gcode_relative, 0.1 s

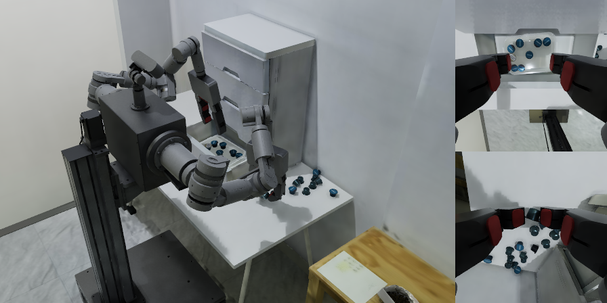R 469 -178 58, 10 2 -99, -30 96 0, 11. L 468 233 230, 22 0 -98, -6 -100 -1, 106. Camera -550 -1267 1316, 49 67 -56, 81 -59 0

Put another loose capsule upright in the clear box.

T1 G91 G1 X0.0 Y0.0 Z0.0 A0.0 B0.0 C0.0 S2.3
T2 G91 G1 X-0.5 Y-0.9 Z-0.6 A-0.1 B0.0 C0.0 S105.9
